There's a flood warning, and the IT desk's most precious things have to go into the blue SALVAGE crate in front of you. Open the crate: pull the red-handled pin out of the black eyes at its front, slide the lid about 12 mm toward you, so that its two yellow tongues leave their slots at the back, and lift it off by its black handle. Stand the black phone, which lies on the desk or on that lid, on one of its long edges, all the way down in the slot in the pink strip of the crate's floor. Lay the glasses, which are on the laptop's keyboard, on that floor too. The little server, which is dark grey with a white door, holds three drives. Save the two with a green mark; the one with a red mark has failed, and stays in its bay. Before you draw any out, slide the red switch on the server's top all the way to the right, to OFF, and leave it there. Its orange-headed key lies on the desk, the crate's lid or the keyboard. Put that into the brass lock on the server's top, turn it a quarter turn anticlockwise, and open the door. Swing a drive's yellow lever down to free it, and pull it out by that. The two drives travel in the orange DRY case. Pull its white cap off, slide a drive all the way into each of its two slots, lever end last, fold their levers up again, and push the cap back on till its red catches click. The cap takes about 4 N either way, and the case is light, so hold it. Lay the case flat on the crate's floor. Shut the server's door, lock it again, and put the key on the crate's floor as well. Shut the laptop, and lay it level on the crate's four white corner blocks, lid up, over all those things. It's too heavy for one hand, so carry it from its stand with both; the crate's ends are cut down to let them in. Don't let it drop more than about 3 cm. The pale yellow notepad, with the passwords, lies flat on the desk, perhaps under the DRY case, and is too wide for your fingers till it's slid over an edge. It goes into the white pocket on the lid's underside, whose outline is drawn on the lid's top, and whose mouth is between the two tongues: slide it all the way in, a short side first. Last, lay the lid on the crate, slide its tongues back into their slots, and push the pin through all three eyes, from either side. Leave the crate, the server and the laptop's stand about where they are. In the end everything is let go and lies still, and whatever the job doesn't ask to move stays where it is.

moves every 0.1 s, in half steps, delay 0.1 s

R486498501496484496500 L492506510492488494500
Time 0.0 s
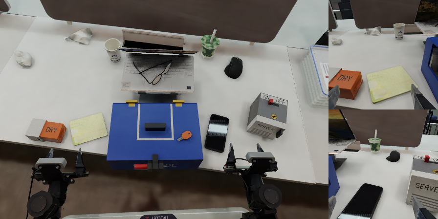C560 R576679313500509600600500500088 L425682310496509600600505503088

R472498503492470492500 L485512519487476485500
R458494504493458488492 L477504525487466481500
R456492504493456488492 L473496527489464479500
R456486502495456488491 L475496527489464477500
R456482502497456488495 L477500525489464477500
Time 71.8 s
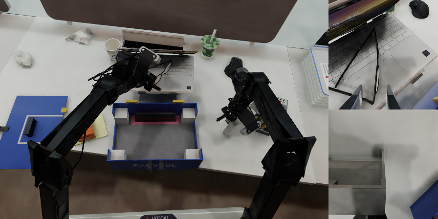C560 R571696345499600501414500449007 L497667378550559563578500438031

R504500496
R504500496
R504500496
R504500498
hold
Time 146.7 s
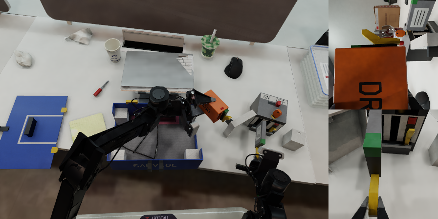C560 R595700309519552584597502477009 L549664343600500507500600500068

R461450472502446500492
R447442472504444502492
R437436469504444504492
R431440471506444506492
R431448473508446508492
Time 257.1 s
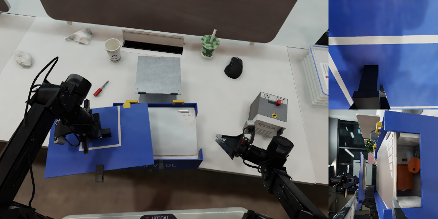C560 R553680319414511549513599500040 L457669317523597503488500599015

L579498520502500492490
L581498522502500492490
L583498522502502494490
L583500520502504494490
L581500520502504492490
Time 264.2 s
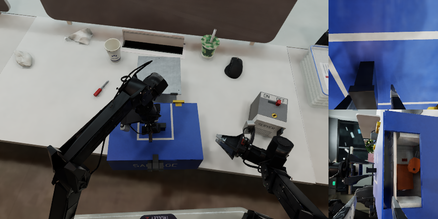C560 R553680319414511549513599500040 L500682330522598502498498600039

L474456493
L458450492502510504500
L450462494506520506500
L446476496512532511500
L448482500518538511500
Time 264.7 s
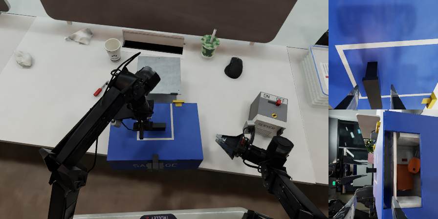C560 R553680319414511549513599500040 L493675330519598503505496600040

L450490502520540511500
L452492508522540511500
L453492512522540511500
L455492512522542511500
L453494512520542511500
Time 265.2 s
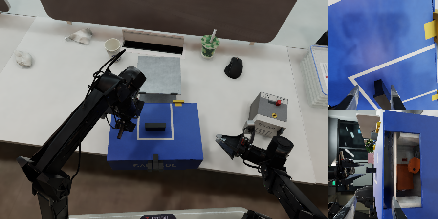C560 R553680319414511549513599500040 L481673330514598511534485593040

L453494514522542511500
L453496516522540511500
L455498518522540511500
L453500522522542511500
L453502524524542511500
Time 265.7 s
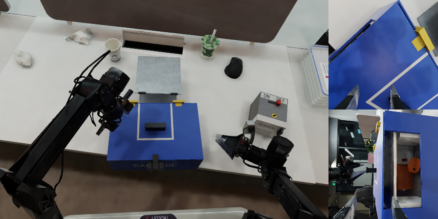C560 R553680319414511549513599500040 L470673333512597521562476575040

L453502528524542511500
L455504532524542511500
L454510538524542511500
L454512540524542509500
L454518548524542509500
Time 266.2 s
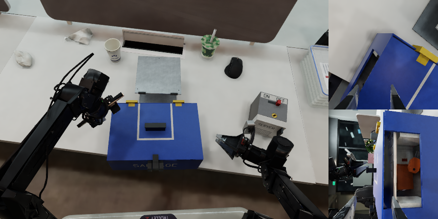C560 R553680319414511549513599500040 L458676339512594532583472549040

L456522552526542509500
L474512537518528505500
L478514539518526505500
L476522549518530505500
L470526549518526505500
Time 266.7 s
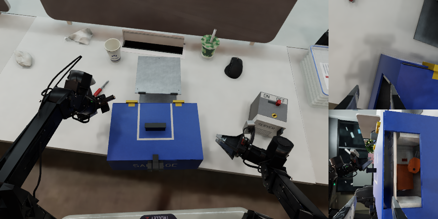C560 R553680319414511549513599500040 L449682348517590541593472524040

L474528553518526507500
L475530557518530507500
L475530555518528507500
L473532555518530509500
L475532561522532511500
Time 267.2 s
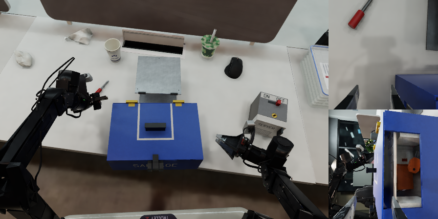C560 R553680319414511549513599500040 L441690359520586546597475503040

L482524549518528507500
L482518551520530509500
L479520557522534511500
L486514543516526509500
L488510538516526509500
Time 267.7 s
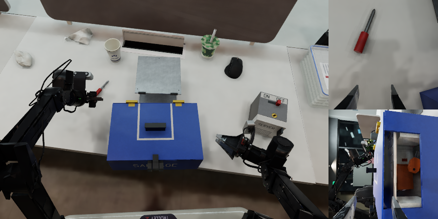C560 R553680319414511549513599500040 L435698370525583551597483480040

L488508540518526511500
L488512540516526511500
L492510536512522509500
L497504532512518507500
L499504526510514504500
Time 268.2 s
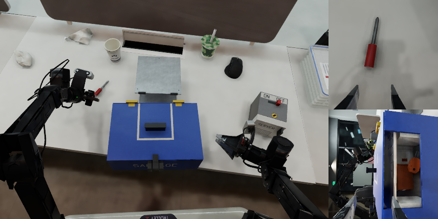C560 R553680319414511549513599500040 L431702377527580553593493464040

L501502522508514502500
L501500520508512502500
L501502518508510502500
L499502518508510502500
L501500520508510502500
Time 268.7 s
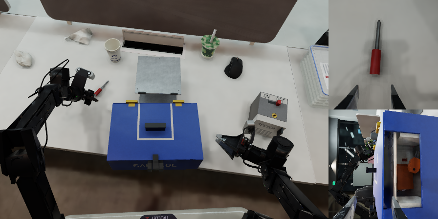C560 R553680319414511549513599500040 L430705380528580554590498457040

L501496516506508500500
L504494510506506498500
L506494506
L506494506
L506494504
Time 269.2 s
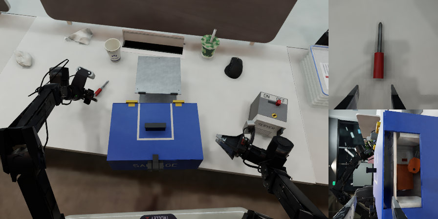C560 R553680319414511549513599500040 L429705382529579554589499454040

L506494504
L504496504
L502498502
hold
hold
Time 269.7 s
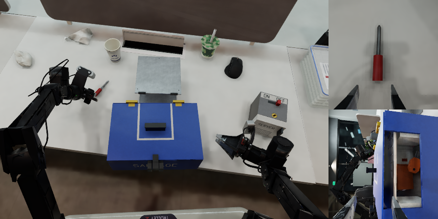C560 R553680319414511549513599500040 L430705383530578555588499453040

hold
L506514510
L511526519498502502500
L515530523
L509518514
L505512512500500502500
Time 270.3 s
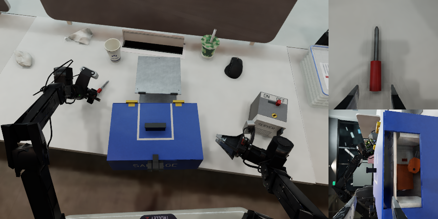C560 R553680319414511549513599500040 L432709385531578554587499452040

L501512514
L503514512502500502500
L506514510
L505510512
L503512512500502502500
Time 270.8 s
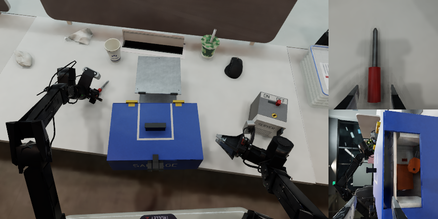C560 R553680319414511549513599500040 L433712388531578554587499451040

L504512510
L502508506
hold
hold
L500498500500500500460
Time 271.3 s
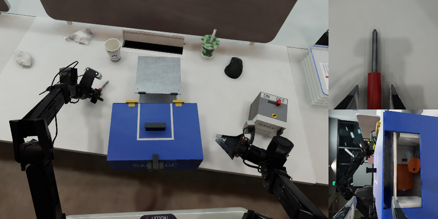C560 R553680319414511549513599500040 L434714389532578554587499450040

L500500500500500500460
L500500500500500500474
L500500500500500500485
L500500500500500500485
L500500500500500500485
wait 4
L496470492
L491440484
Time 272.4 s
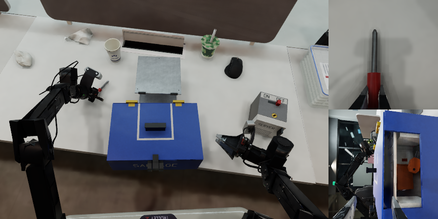C560 R553680319414511549513599500040 L434714389532578553587499450015

L494412464502504500490
L500400454504508498490
L517412427504520494490
L530424405502528490490
L539430396504532492490
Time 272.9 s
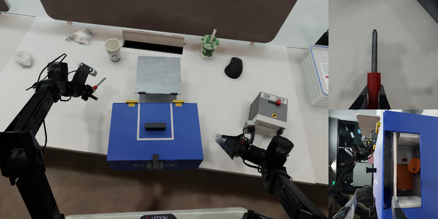C560 R553680319414511549513599500040 L434696378537577552583499444015

L539428396506534492490
L532440409504532496490
L528454421502528496490
L525464427500524498490
L518474447500518498490
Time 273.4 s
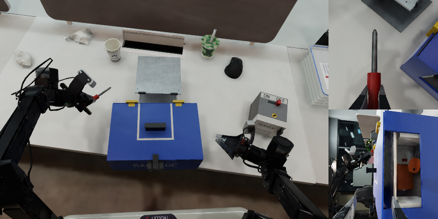C560 R553680319414511549513599500040 L441681358550574545568499426015

L518472447500520498490
L523472435498524500490
L528466423498526500490
L523476443498520500490
L521486441498520500490
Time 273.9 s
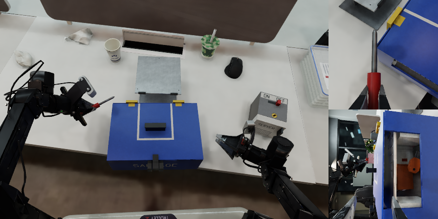C560 R553680319414511549513599500040 L445674345556574537555500417015

L523490431498524500490
L528484417498528500490
L523488439496522500490
L523500439496522500490
L525506431498524498490
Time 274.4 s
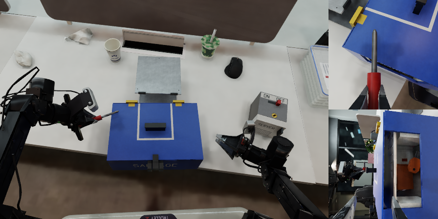C560 R553680319414511549513599500040 L449672332559576527541500409015

L528506417498526498490
L523502439498520496490
L521510441498520496490
L523518433498522496490
L528520421498524496490
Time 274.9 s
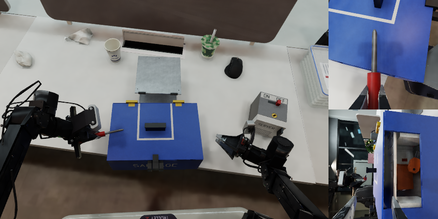C560 R553680319414511549513599500040 L454674317562577516525501403015

L523510441498518496490
L523516443498518496490
L523524435496520496490
L525526431496520494490
L520518447498516494490
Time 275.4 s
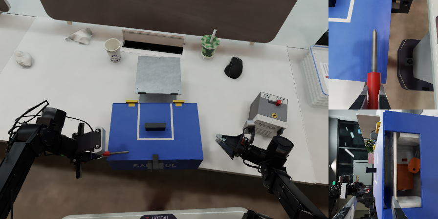C560 R553680319414511549513599500040 L458679303564577506509500400015

L528512463498510494490
L535508476498508496490
L535506480496504496490
L523504485
L518502491
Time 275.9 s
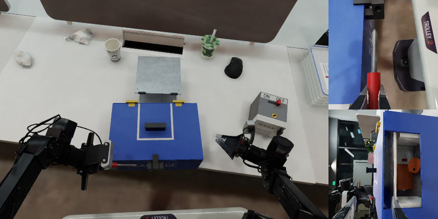C560 R553680319414511549513599500040 L464682296565576501500501400015

L518500495
L518502497
L514502497
L514502497
L514504497
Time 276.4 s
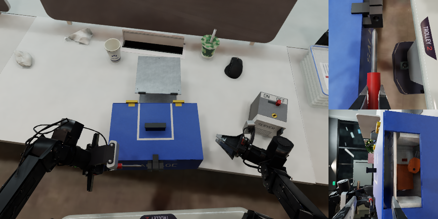C560 R553680319414511549513599500040 L468681295566575501501501400015

L510504498
L504504498
L502504496
L500504496
L500502496
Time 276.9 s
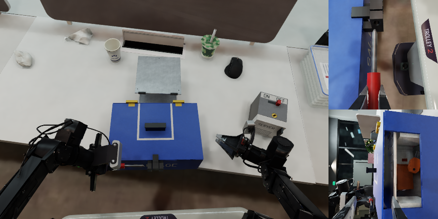C560 R553680319414511549513599500040 L470681295566575501501501400015

hold
hold
L502504498498502498490
L506504498498502496490
L510504498500502494490
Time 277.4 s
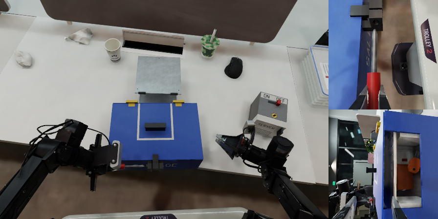C560 R553680319414511549513599500040 L470682295566575500501499400015

L514500499500502492490
L512498499500502492490
L510496500500502494490
L514494501
L520494499
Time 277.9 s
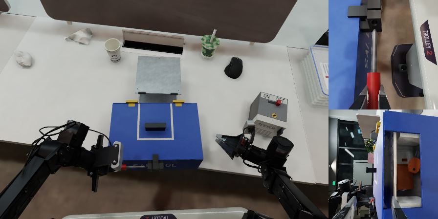C560 R553680319414511549513599500040 L471683295567574500501499400015

L522494501
L522496503
L522498503
L522498501
L524500501
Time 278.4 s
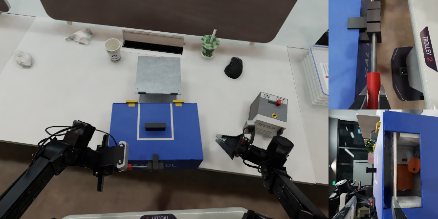C560 R553680319414511549513599500040 L476683295568573500500499400015

L528500501
L530500501
L530498501
L528498501
L524500501
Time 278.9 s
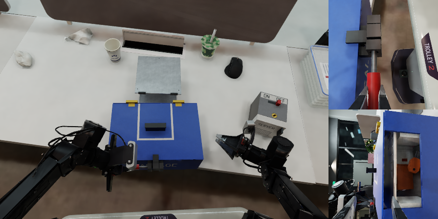C560 R553680319414511549513599500040 L482683295568573500500499400015

L520500501
L514500501
L512500501
L514500501
L516500501
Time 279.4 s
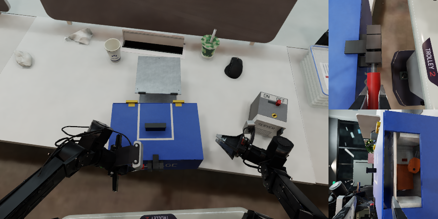C560 R553680319414511549513599500040 L486683295568573500500499400015

L516500501
L510500500
L504500500
hold
hold
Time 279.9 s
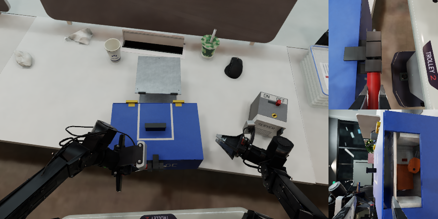C560 R553680319414511549513599500040 L488683295568573500500499400015

L502500500500500500519
L502500500500500498519
L484482501500500498516
L466462502
L444448499
L430448493
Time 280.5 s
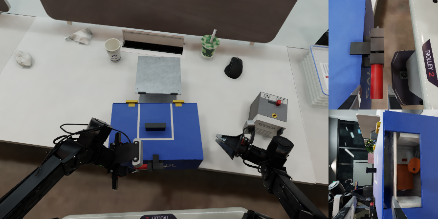C560 R553680319414511549513599500040 L484679296568573501502499400034

L440462489
L458474488500504500500
L474482491
L480484495
L484488495
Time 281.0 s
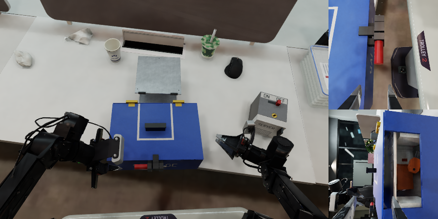C560 R553680319414511549513599500040 L473672295567574501502499400034

L486488495
L488488495
L488486495
L488488495
L494490496
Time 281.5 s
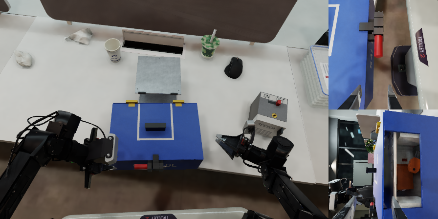C560 R553680319414511549513599500040 L469670295567574500502499400034

L500492496
L502494498
L502494498
L502494498
L502496498
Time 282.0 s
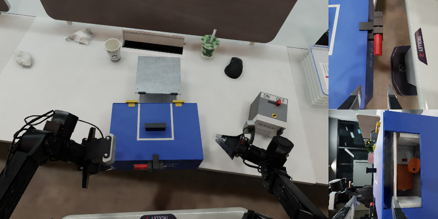C560 R553680319414511549513599500040 L468669295568574500501499400034

hold
hold
hold
hold
hold
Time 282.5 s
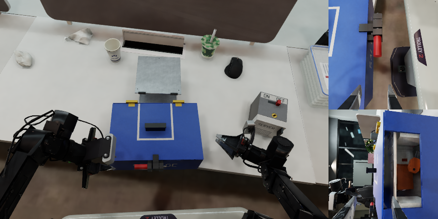C560 R553680319414511549513599500040 L469669295568573500501499400034

hold
hold
hold
hold
hold
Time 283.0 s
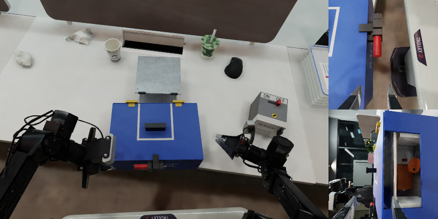C560 R553680319414511549513599500040 L469669295568573500501499400034

hold
hold
hold
